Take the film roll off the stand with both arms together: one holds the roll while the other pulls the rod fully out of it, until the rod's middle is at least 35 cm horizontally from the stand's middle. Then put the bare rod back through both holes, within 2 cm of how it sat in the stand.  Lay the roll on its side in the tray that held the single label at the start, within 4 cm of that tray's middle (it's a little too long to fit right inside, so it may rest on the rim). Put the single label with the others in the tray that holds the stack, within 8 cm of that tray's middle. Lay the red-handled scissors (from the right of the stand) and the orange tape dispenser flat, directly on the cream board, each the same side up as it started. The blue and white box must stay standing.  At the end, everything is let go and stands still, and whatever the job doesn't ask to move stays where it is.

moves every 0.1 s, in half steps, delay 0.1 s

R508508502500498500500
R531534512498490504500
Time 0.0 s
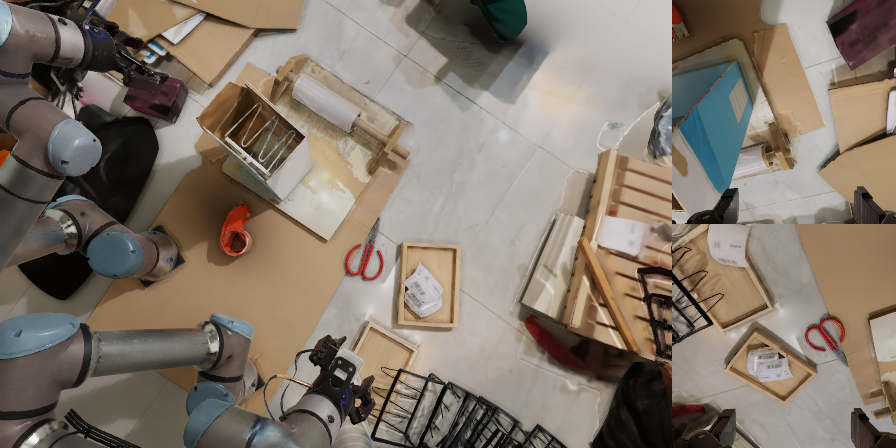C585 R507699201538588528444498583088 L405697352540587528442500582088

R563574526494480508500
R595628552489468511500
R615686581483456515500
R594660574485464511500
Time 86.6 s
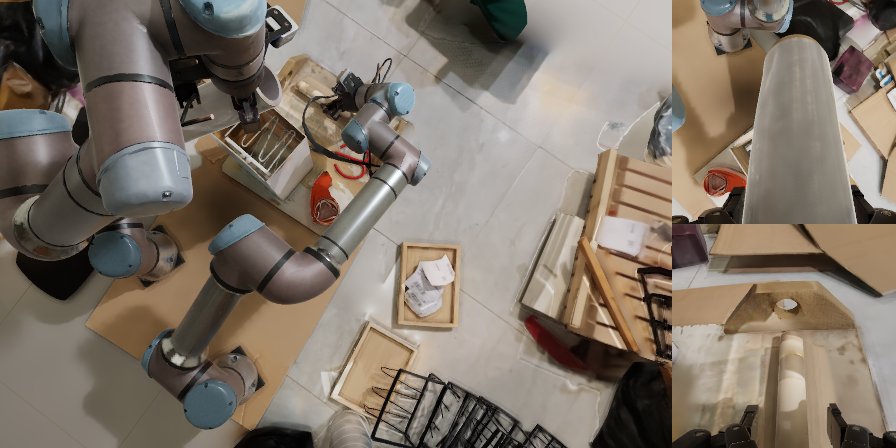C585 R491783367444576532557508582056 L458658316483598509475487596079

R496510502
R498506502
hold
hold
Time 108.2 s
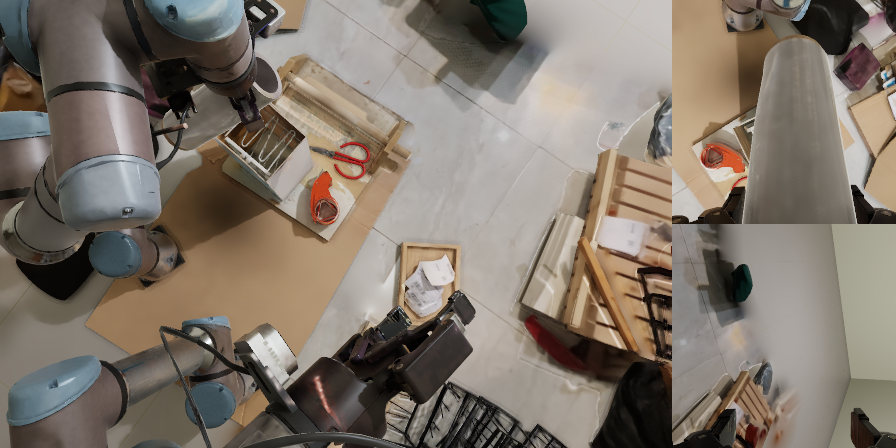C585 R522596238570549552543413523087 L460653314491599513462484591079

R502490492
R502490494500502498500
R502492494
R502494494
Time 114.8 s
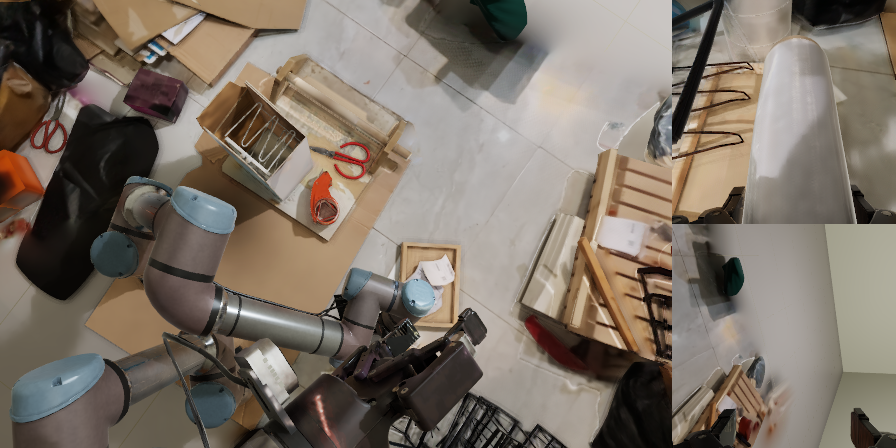C585 R523592235573546550542412521087 L523781189477585452410500543079

L502504492498500500490
L502504492
L502502492
L502502492
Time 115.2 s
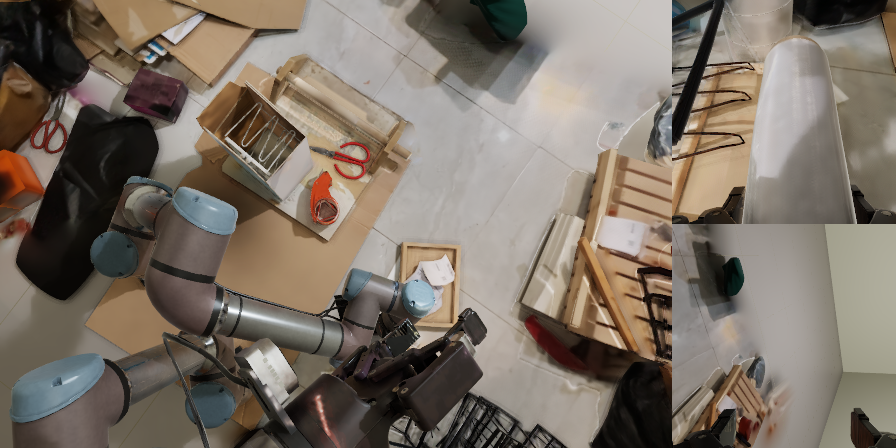C585 R523592235573546550542412521087 L523781188477585452410500543079

L502502492
L502502492
L502504492
L502504492
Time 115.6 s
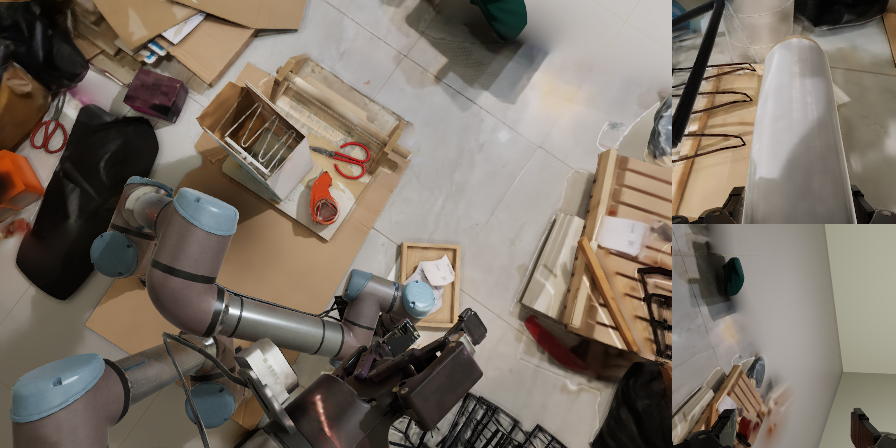C585 R523592235573546550542412521087 L523782187477585452410500543079

L502504492500500502490
L502502492
L502502492
L500504492
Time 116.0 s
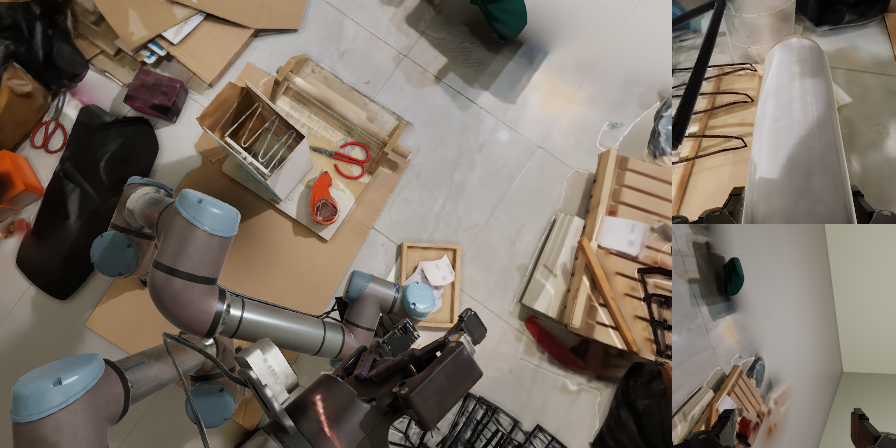C585 R523592235573546550542412521087 L523782186477584452410500543079

L500504492
L500504494
L500502494498500500490
L502502492
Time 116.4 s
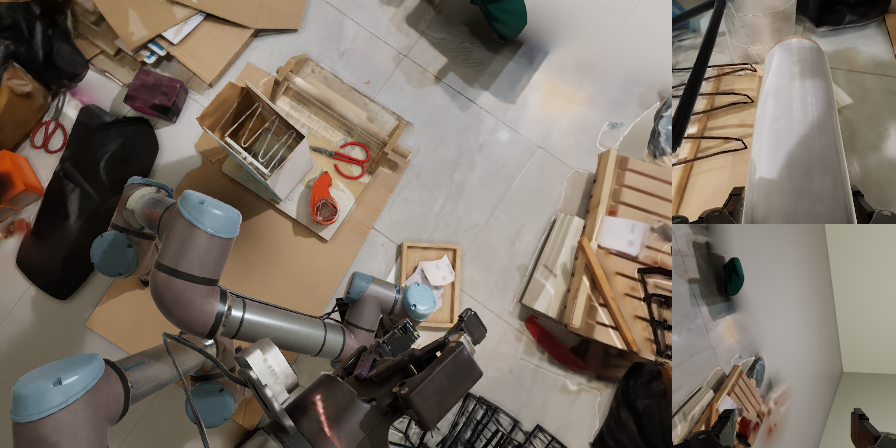C585 R523592235573546550542412521087 L523783186476584452410499543079

L502502492
L502504492
L500504494
L500504494
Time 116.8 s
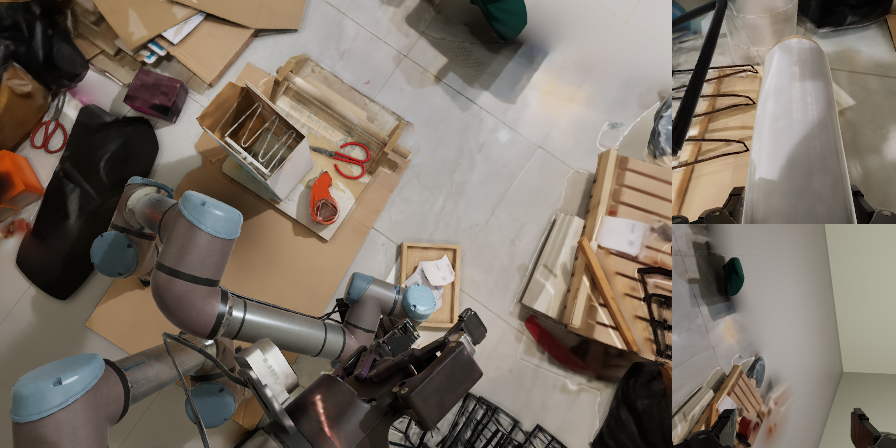C585 R523592235573546550542412521087 L524783185476584451410500543079

L500504494
L500504494
L500504496
L500504496
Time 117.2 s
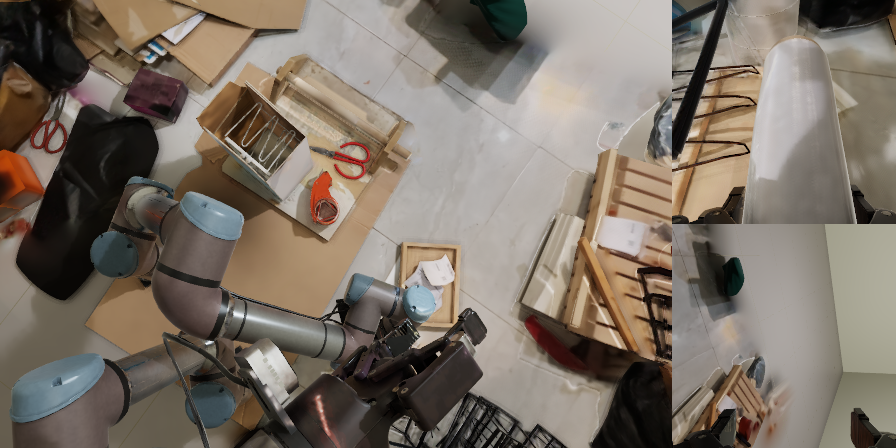C585 R523592235573546550542412521087 L524784184477584451410500543079

L502504496498500502490
L502504494
L502504494
L502504494
